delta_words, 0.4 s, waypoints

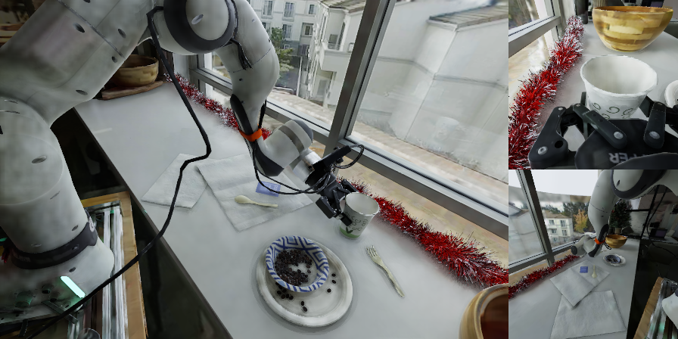R 327 496 486, 66 34 -67, -71 0 -70, 80. Camera 558, 5 59 81, 100 -8 0

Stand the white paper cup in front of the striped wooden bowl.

R right 4 up 22 away 2 ccw 1 open 1
